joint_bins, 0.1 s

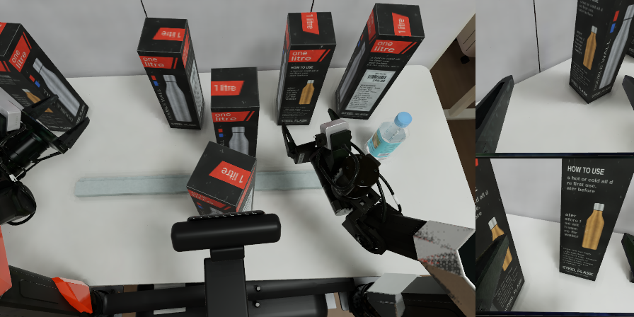R joints 38 81 -28 -55 -22 -2, 329 -170 222, 96 27 -6, 27 -96 1, 94. L joints 19 91 -36 -58 -59 0, 370 322 226, 80 -60 -5, -60 -80 0, 94. Camera -2 -32 790, 41 1 -91, -2 -100 -2

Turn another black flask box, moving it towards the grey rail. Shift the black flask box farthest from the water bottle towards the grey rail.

127 132 124 128 123 128 255 134 129 127 127 131 127 255
